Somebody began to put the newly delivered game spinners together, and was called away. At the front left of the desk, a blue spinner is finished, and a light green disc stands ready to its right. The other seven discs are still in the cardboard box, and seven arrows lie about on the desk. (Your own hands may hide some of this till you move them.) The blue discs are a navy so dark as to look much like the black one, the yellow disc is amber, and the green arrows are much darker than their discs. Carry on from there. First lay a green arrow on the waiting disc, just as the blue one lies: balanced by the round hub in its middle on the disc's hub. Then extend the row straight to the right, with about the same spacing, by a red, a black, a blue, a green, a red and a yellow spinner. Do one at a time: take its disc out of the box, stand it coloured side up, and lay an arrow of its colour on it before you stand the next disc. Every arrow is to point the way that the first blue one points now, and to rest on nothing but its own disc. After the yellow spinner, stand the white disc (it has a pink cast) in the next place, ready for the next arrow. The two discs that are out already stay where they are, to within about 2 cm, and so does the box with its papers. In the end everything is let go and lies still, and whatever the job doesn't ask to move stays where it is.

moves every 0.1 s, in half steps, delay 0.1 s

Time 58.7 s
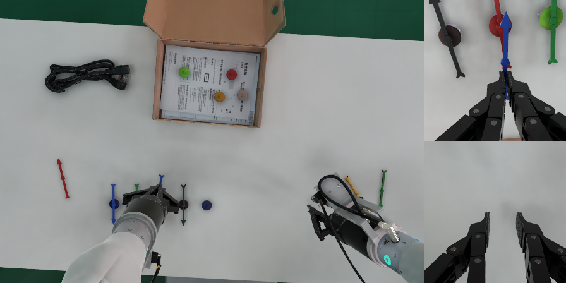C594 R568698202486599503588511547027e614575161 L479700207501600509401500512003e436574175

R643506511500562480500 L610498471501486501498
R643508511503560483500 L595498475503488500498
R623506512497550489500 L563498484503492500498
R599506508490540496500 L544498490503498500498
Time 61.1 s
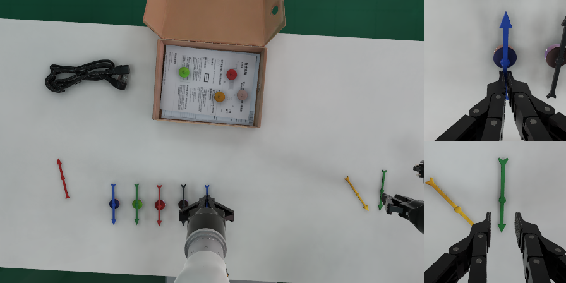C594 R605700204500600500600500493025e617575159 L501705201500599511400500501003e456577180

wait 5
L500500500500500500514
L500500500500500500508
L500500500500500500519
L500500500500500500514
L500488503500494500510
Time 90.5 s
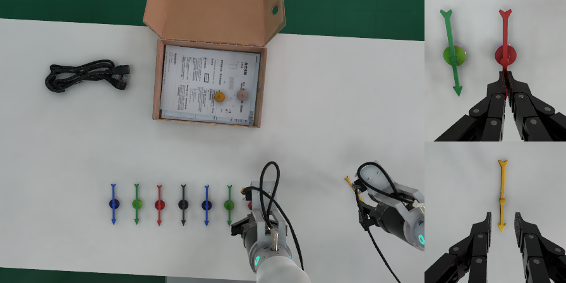C594 R591700203503600494582500557025e607574166 L527703192500600499600500499003e488568173

L503514500e497526506
L501510499
L500504500
hold
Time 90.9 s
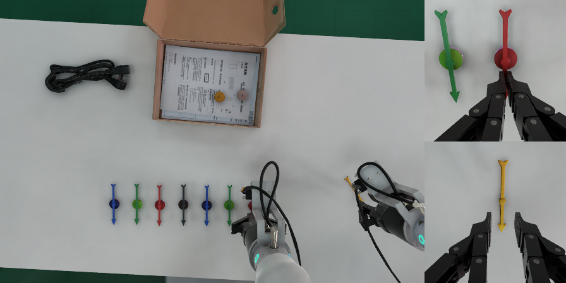C594 R591700203503600494582500557025e607574166 L527705192500600499600500499003e488571174

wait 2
L501500501500500500514
L500500500500500500508
L501500499499500501519
L501498499499502501513
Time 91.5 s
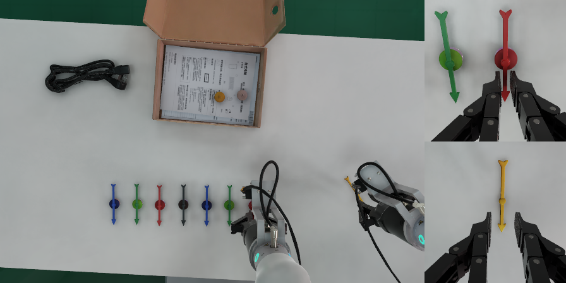C594 R591700203503600494582500557025e607574166 L527705192500600499600500500012e488571174

L501488501500502500510
L499476504
L489456540507504499500
L479442569513508498500e469472506
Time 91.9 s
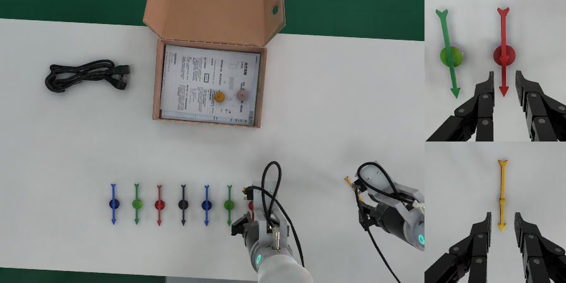C594 R591700203503600494582500557025e607574166 L527701193500600500600500497023e486569174

L468444606520512500500e460478509
L459456625523516500500
L456470633524516498507
L459476636523516497507
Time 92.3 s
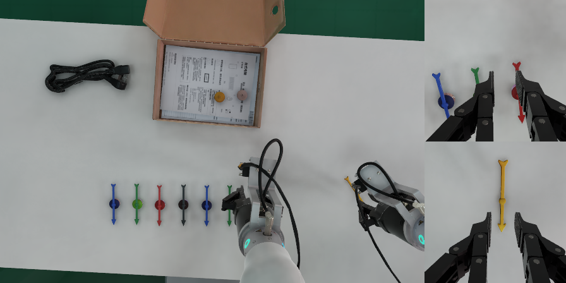C594 R591700203503600494582500557025e607574166 L521692216502599514599500485025e479566176

L455486635523516497509
L453494633524514496505
L452506629523516494505
L452510629523516494500
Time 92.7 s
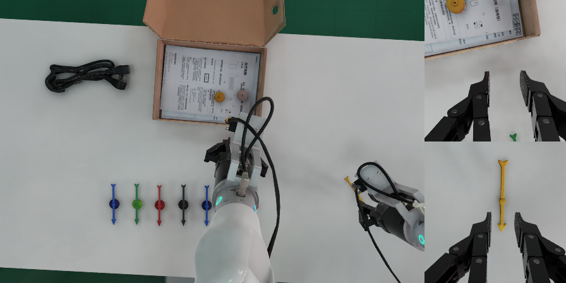C594 R591700203503600494582500557025e607574166 L515690242509595530596501471033e470569178

L457522606517510494500
L467528585513508496500
L479532550507504496500
L486530523
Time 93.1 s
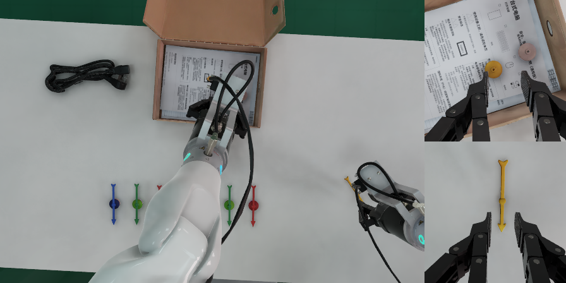C594 R591700203503600494582500557025e607574166 L509693259514591539593501464035e464576180

L492518506
L494508503
hold
hold
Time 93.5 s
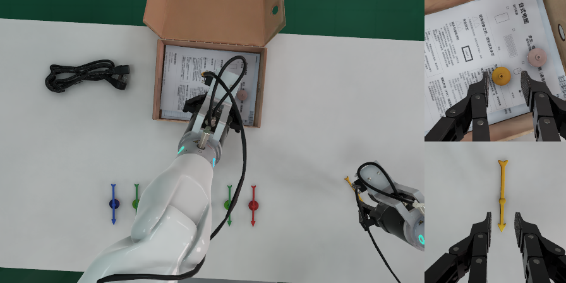C594 R591700203503600494582500557025e607574166 L508696261515591539593500464035e463580180

hold
hold
hold
hold
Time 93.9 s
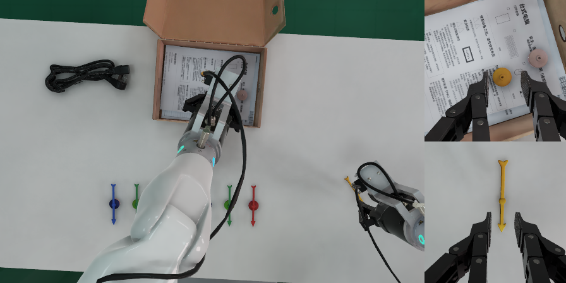C594 R591700203503600494582500557025e607574166 L508696262515591539593500464035e463580180

hold
L500506500
L500512503
L500526503
L503534503
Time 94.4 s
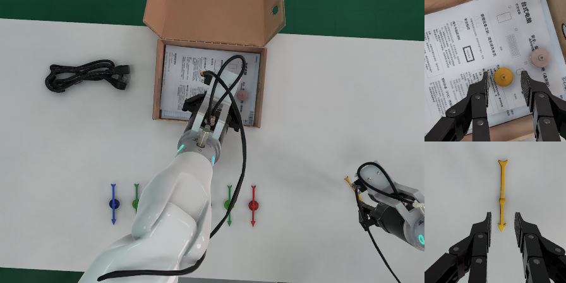C594 R591700203503600494582500557025e607574166 L507699262514591539594500465035e464582180

L503536500
L503532500
L503522500
L501516499
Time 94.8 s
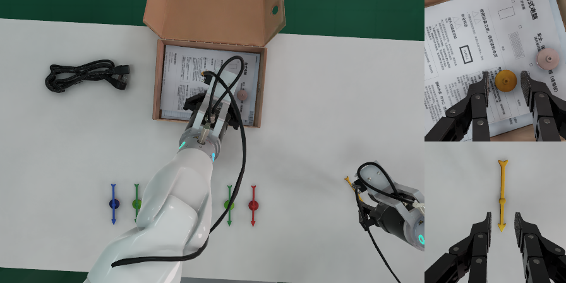C594 R591700203503600494582500557025e607574166 L507704262514591539593500464035e465587179

L503506500
hold
hold
hold
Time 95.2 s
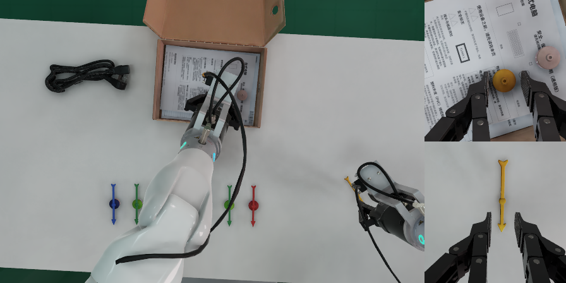C594 R591700203503600494582500557025e607574166 L508706262515591539593500464035e466588179

hold
L499500501501500501465
L499500501501500501465
L500498500500502500476
L500498500500500500478
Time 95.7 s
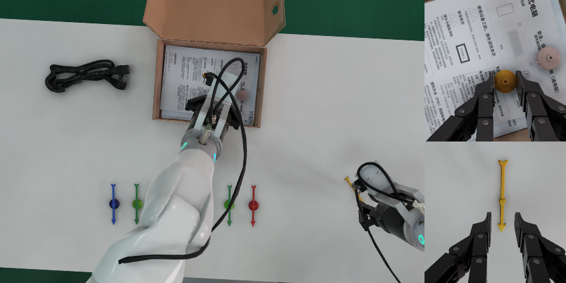C594 R591700203503600494582500557025e607574166 L508706262515591539593501464023e466588179

L497500500500498500478
L497500500500500500478
L500486500
L500474500
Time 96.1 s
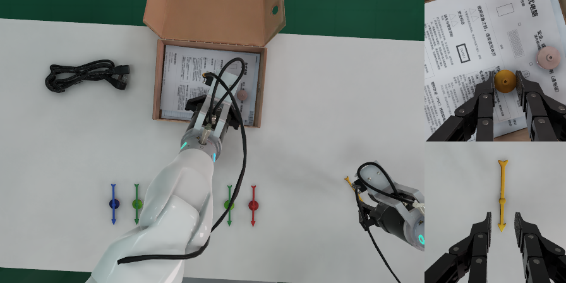C594 R591700203503600494582500557025e607574166 L508705262515591539593500464023e465586179

L508444489500508500490
L514420474500514500490
L529414447503528500490
L539422423503540500490
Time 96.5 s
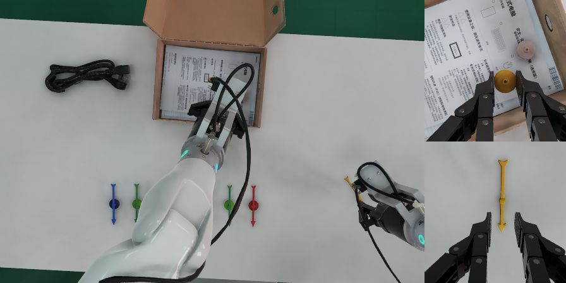C594 R591700203503600494582500557025e607574166 L511695257518591537590500456023e461578180

L546454402500550500490
L549474402501552499490
L554500391501552499490
L557512391500554500490
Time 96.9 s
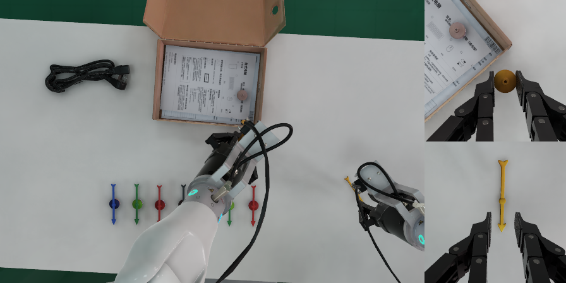C594 R591700203503600494582500557025e607574166 L523687233531591528565501424023e451569178

L557526391500554500490
L560538388499550499490
L554554388497550500490
L557558393499548499490
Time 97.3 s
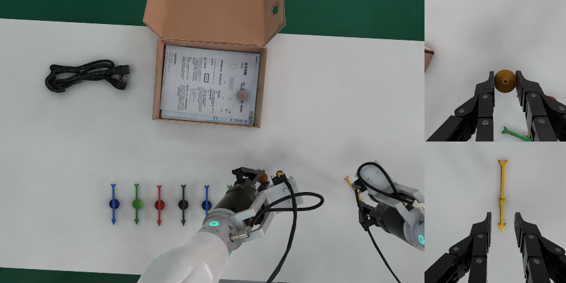C594 R591700203503600494582500557025e607574166 L533693214538591516536502407023e449572178

L546558410497536500490
L535552430497528500490
L522540460499518499490
L514534474499510499490
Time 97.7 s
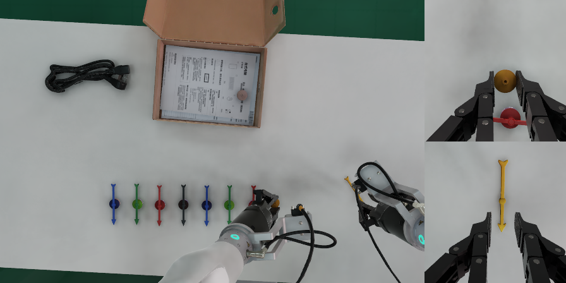C594 R591700203503600494582500557025e607574166 L542704198541591505510501401023e453581179

L507522487
L504514493
L500508497
L500504497
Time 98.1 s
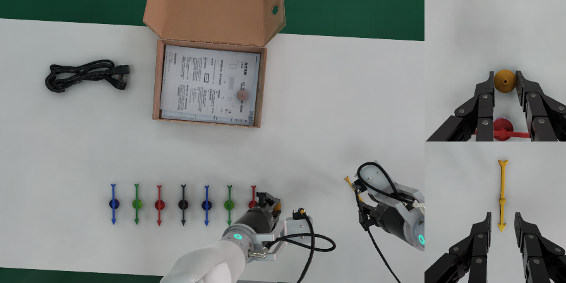C594 R591700203503600494582500557025e608574166 L543707197542591504509501400023e453584179

hold
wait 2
R503504494501500501500
R506508491504498501500
R511522491
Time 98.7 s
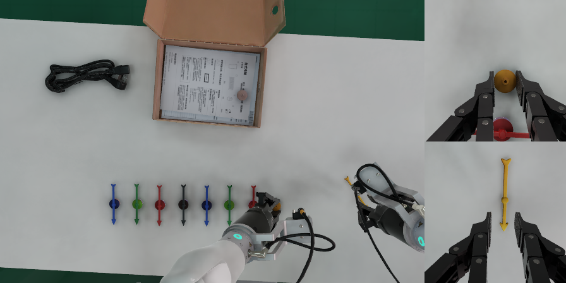C594 R591700202503600495582501557025e609575166 L543707197542591504509501400023e453584179

R511534491504500501500
R508538491
R507536493
R503524500
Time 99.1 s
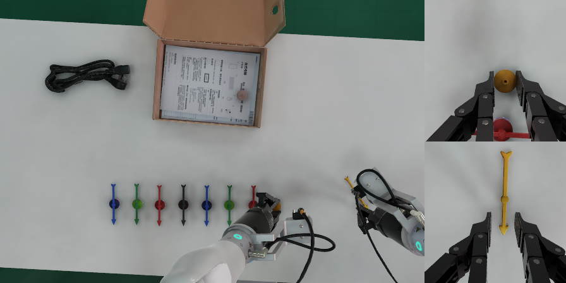C594 R592707200502600497582500557025e612577163 L543707197542591504509501400023e453584179

R501516501
R501508504
R501504504
R501502504
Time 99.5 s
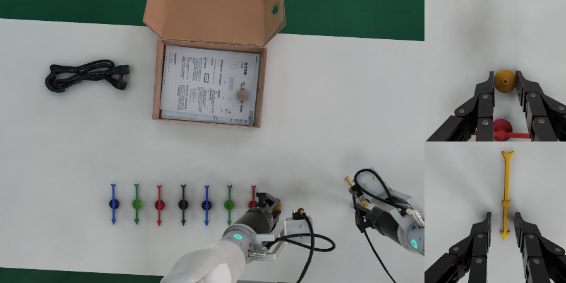C594 R593709200502600497582500557025e612578163 L543707197542591504509501400023e453584179

hold
hold
hold
R500500503500500500476 L500500500500500500514
R500500503500500500476 L500500500500500500514
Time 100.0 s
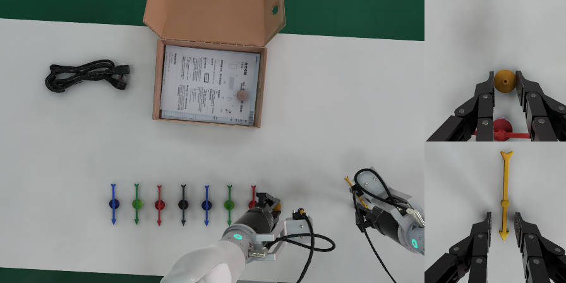C594 R593709200502600497582500557020e612579163 L543707197542591504509501400023e453584179

R500502500500500500486 L500500500500500500512
R499500499 L500500500500500500505
L500488503
L499476504
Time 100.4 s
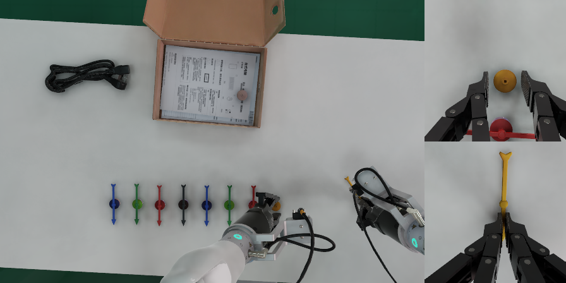C594 R593709200502600497582500557003e612579164 L543707196542591504509500400035e453583179

L493448530501492499500
L484430554501484496500
L471430592503474494500
L459442614501466493500
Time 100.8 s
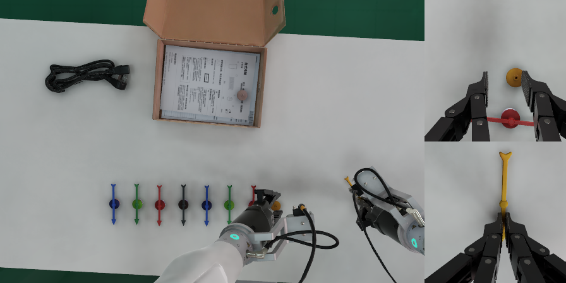C594 R593709200502600497582500557003e612578164 L541697203543590507516500401036e450579179

R497490500 L453460628503462491500
R494480500500502500498 L453472628503460491500
R467466496500512500498 L453484628504460493500
R441458492500520500498 L457490626504462493500
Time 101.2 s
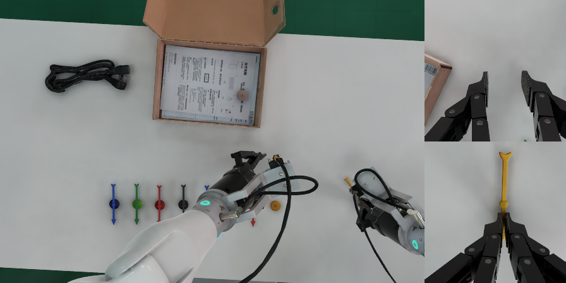C594 R590706199502600497585500553003e610576164 L531690231543587522544501410036e445578178

R411464488500526500498 L457504623504462493500
R398472487500530500498 L459512622503462491500
R390482484500530500498 L468524598504470493500
R388486485500530500498 L475530579503476494500
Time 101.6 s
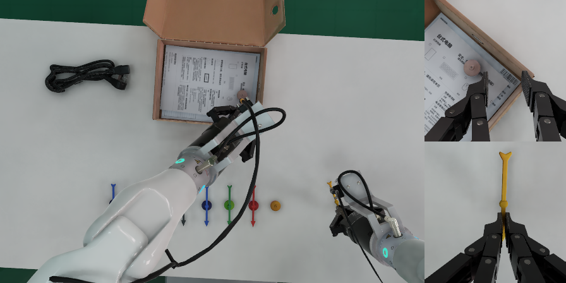C594 R571700196501600496595500531003e603572169 L522691256540584536566501425036e447583179

R385492485500530500498 L489532543500486497500
R385494485500530500498 L497528520500492497500
R398498487500526500498 L506516503
R414498488500520500498 L500504503
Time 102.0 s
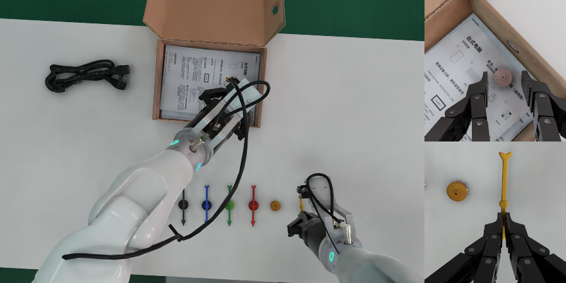C594 R553699194500600496600500509003e592570174 L520696262539583539570501429036e450589179

R442500493501514499498 L500496503
R460500498503508500498
R483500500
R497500503
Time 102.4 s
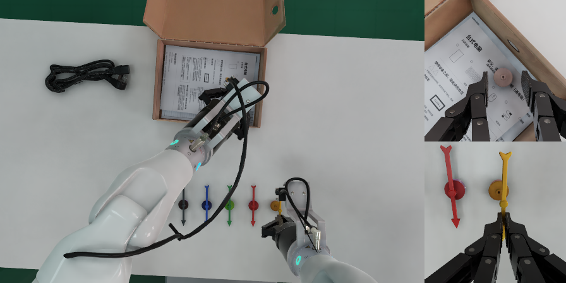C594 R541699191500600496600500500003e583569176 L520697262539583539571501429036e450589179

R503498506
R501498504
R501498504
hold
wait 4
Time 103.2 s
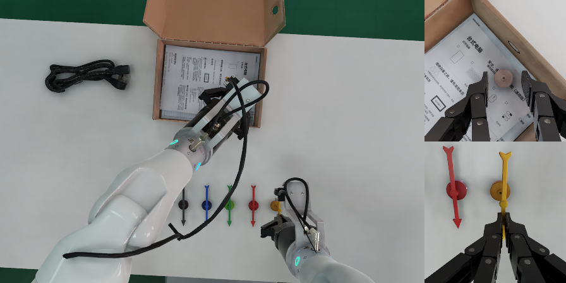C594 R542699192500600497600500500003e583569177 L520696262539583540571500429036e450589179

R499506501497500500498
R496510501
R494518494
R494524494494500500498
R496524499
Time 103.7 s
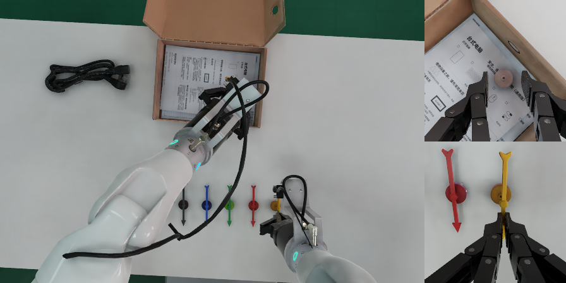C594 R541702193500600495600500500003e581571177 L520696262539583540571500429036e450589179

R497522494
R497514492
R497510497
R499504499
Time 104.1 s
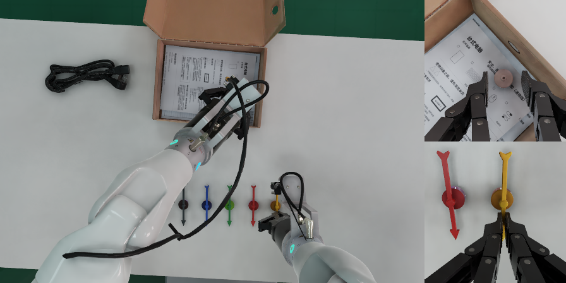C594 R541705192500600494600500500003e580574178 L520696262539583540571500429036e450589179

R499504499
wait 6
R500500500500500500514 L503506503
R500500500500500500508 L507510504
R500500500500500500519 L509526503
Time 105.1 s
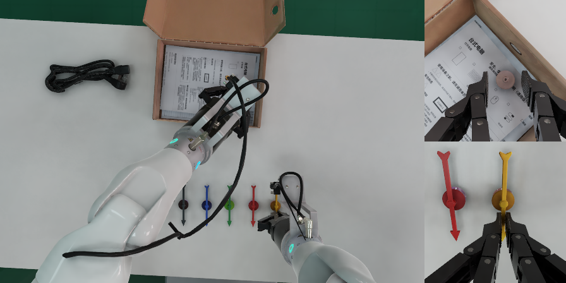C594 R541705192500600494600500500012e580574178 L520696264539583540571501429036e451591179

R500498500500500500513 L511538500
R503488500500500500510 L508542497
R508478500 L508538494
R535462504501496501500 L506526494
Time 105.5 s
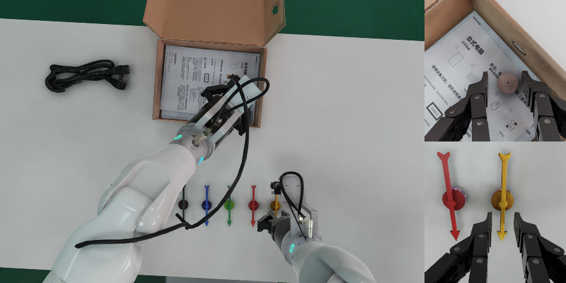C594 R541704193500600494600500500024e582573177 L521702264539583540571501429036e454595178

R561452509 L504518496
R593450516501496499500 L504508499
R606454517501494499500 L503504500
R613460516503494500506
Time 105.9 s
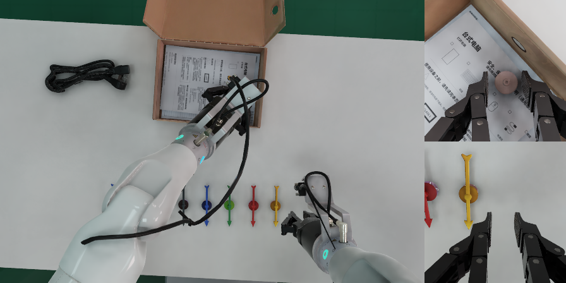C594 R554696195501600495600500506024e592568173 L521705264539583540571501429036e455597178

R615464517504496501506
R618468517504496501508 L501504496
R622472519503496500505 L500504497
R619476519503496500505 L500502497
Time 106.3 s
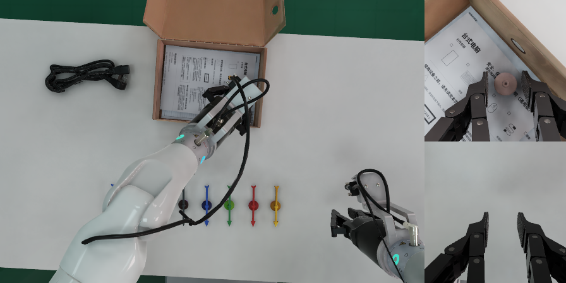C594 R577689199500600498599500512032e607565165 L522705264539583540571500429036e456597178

R616478516503496500500
R602480513
R588484511501498501500
R555490507
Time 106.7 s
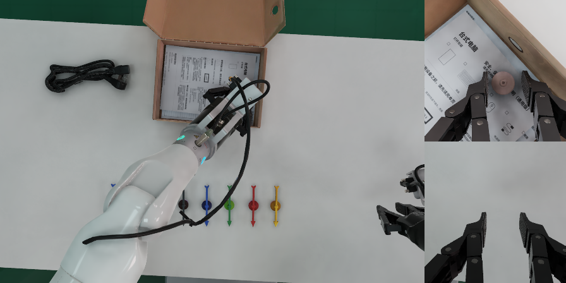C594 R601685203501600500598499518036e616565158 L522705263539583539571500429036e456597178

R531494503
R508496500
hold
R497498497
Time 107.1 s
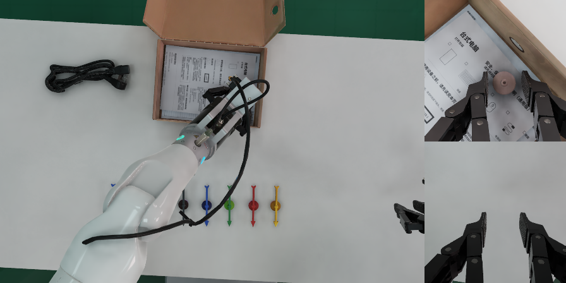C594 R605684204500600500599500517036e618566157 L522705263539583539571500429036e456597178

hold
R497500497
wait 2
L500500500500500500464
L500500500500500500464
L500500500500500500475
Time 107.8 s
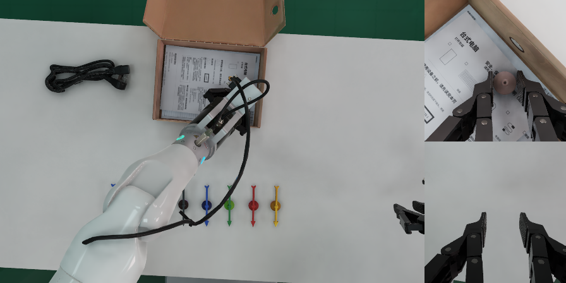C594 R605684203500600500599500517036e618566156 L522705263539583539571500429023e456597178

L500500500500500500478
L500500500500500500478
L500500500500500500478
L500488500
L500474500
L503438497
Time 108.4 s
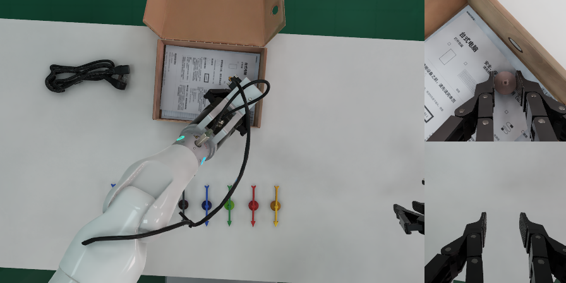C594 R605684203500600500599500517036e618566156 L522704263539583539571500429023e455595178

L503412494501504501490
L511388480501512501490
L517380463501514501490
L536400429503522500490
